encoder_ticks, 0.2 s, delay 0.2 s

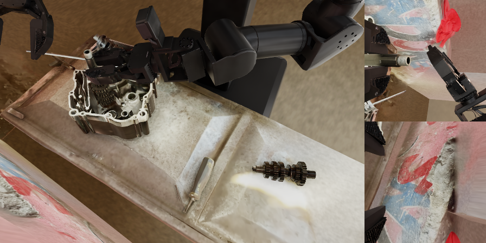R joints 24 -17 -31 -154 -8 73 39, 371 -330 239, 77 22 -60, 29 -96 1, 82. L joints 6 16 -45 -119 -1 21 -26, 282 -198 192, 31 -93 -21, -95 -31 1, 20. Camera 579 182 653, -46 -22 -86, -42 91 0
2317,1860,1692,298,1962,2873,2489,82,2112,2236,1538,699,2036,2289,1750,20

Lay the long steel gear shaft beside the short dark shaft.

2317,1860,1692,298,1962,2873,2489,82,2089,2223,1543,522,2052,2461,1739,0
